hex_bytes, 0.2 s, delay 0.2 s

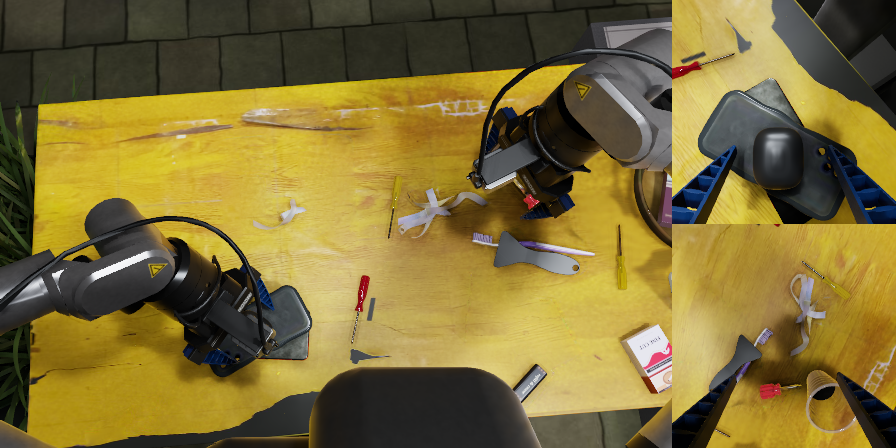R 250 854 284, -18 98 -10, -46 0 89, 100. L -129 939 79, 42 87 -27, -54 -1 -84, 90. Camera 1005, 0 97 25, 100 0 0

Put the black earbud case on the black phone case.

80080080080080080000F71B89E6658047FC802000
